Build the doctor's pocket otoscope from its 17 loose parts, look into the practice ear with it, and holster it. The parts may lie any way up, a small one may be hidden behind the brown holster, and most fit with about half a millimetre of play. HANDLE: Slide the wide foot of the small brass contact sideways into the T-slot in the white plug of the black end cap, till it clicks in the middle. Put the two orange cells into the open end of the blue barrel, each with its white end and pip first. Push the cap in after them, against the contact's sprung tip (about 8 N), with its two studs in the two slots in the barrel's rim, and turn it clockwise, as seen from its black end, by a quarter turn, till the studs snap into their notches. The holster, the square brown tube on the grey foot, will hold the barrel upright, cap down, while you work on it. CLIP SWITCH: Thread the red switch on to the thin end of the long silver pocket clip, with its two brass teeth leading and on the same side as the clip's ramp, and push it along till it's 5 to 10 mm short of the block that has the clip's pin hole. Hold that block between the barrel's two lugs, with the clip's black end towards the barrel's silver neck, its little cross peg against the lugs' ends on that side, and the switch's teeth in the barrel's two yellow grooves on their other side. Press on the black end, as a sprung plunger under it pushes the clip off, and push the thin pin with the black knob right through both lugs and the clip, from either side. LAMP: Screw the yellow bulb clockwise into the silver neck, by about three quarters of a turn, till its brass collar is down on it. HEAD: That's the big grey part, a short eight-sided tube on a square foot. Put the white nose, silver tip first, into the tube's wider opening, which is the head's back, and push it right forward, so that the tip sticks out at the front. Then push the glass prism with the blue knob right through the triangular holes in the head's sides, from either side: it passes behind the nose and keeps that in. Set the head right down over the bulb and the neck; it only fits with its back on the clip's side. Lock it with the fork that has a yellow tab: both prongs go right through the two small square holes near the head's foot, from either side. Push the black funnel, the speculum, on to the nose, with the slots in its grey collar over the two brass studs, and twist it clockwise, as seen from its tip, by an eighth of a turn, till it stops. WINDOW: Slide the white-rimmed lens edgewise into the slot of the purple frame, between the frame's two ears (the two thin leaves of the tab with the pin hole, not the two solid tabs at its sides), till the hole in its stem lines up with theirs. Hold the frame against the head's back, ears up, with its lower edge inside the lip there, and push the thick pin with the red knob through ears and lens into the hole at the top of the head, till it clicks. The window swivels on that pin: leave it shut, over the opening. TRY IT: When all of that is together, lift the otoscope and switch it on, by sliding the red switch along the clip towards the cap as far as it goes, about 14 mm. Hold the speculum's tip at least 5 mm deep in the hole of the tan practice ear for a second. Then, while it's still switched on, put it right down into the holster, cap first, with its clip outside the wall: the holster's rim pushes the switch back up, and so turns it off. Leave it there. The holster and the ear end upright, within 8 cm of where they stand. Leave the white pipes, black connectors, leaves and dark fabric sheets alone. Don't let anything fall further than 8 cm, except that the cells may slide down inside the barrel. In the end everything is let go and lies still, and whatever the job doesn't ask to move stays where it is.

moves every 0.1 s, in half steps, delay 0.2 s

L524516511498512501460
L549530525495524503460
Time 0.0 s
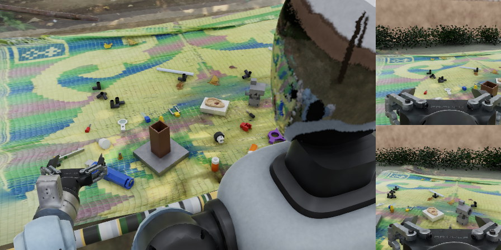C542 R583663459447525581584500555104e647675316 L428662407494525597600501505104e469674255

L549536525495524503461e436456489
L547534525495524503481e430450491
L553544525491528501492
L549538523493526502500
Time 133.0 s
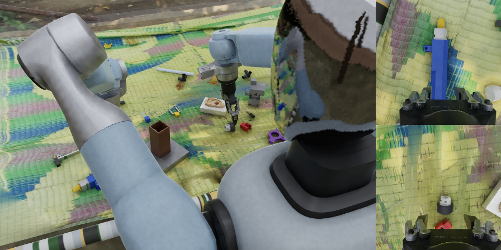C542 R536708492515599506476498597067e588603434 L439706442494600501438496579042e446573373

R518492501492500533500 L506490529502494501500
R520494502492500533500 L506490529502494499500
R517498499491500535500 L504492528502492499500
R515500498491500535500 L506492529502492501500
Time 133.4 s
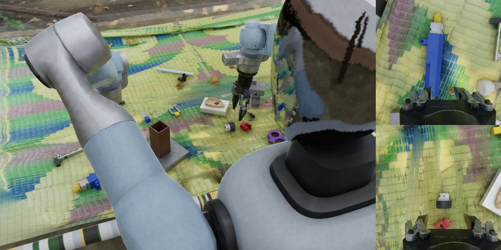C542 R540704493486599499477498597067e608603433 L440703448494600502435495576042e448574375

R518500501490500533500 L506492529502494501500
R518498501490500533500 L506492529502494499500
R522498505491502535500 L502506520
R524500505491502535500 L502522513e510516516
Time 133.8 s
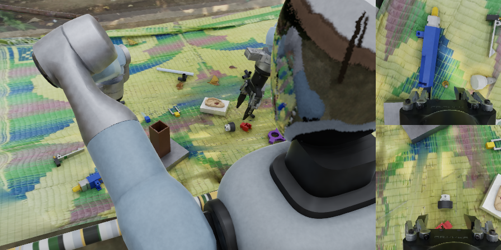C542 R543703493461592493477498597067e620608430 L441701453494600502431494572042e450575378

R520506502490502533500 L502530507500498500500e510518516
R518508503490502533500 L498530506
R508522500493502523500 L498522506
R502532501497502510500 L499516504
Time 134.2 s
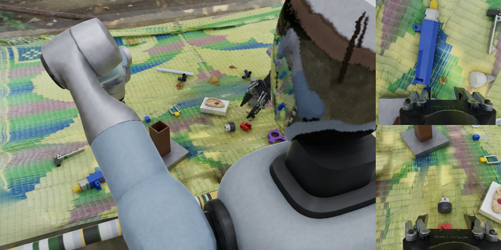C542 R546702494439578487477498597067e626616428 L441705456494600503430494571042e452578380

R490526497498500506500 L501510504500498500500
R489518496498500506500 L501508502
R494518498 L501508502
R494518498499500504500 L501508502
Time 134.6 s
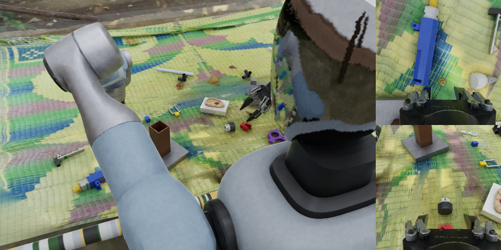C542 R546706494432572486478498598067e626621428 L441707456494600503429494570042e452580381

R492516498 L501508502
R497518497497500503500 L501506502
R494514498 L501506504
R499510498 L501504502
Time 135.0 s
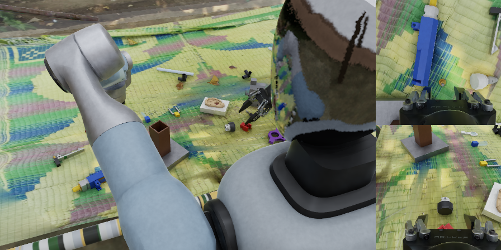C542 R545708494431571486478498598067e625624428 L441708456494600502429494570042e452581382

R501504498 L503502503
hold
hold
R501502496
R501502496
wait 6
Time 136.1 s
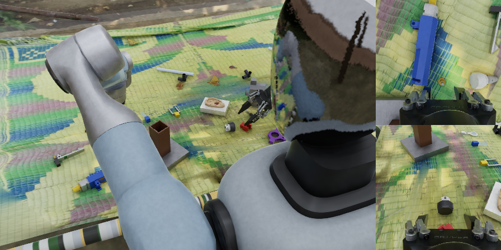C542 R544710494430570485478499598067e624625428 L441709457494600503429494570042e452581382

hold
R490510499500500500486 L500512500501498498486
R480518496498500499486 L500526500501498498486
R474522496498498499490 L496532499498500499490
R475522499 L498532499
R487512500 L498518501
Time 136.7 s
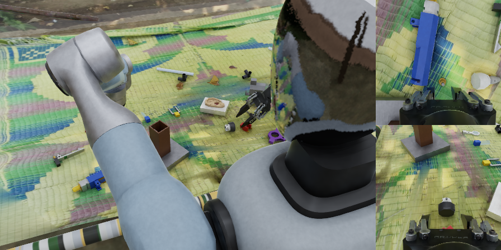C542 R542712493430570484478500597055e622626429 L441712457495600503428494570030e451583383

R490512499499502498500 L498516499
R487512500 L497516503501498498500
R486514498 L498520499
R494512500 L498510499
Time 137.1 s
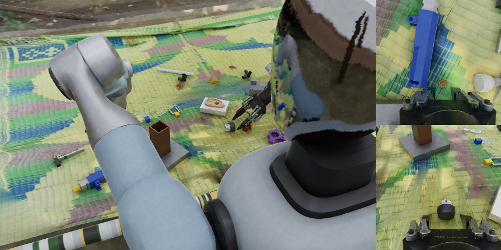C542 R538715492431570484478501597054e620628429 L441716457495600502428495570028e451587384

R495510503 L498508501
R493510502 L498510501
R490512499 L498516499
R492514500 L500514500
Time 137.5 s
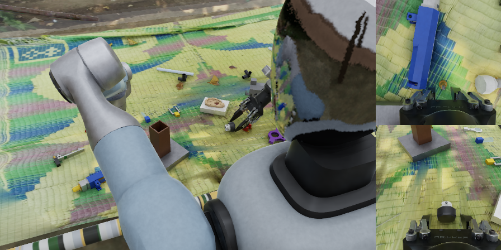C542 R536717492431570483478501597054e618629430 L441719457496600502428496569028e451589385

R494510500 L500510500
R498506501 L499504502
hold
hold
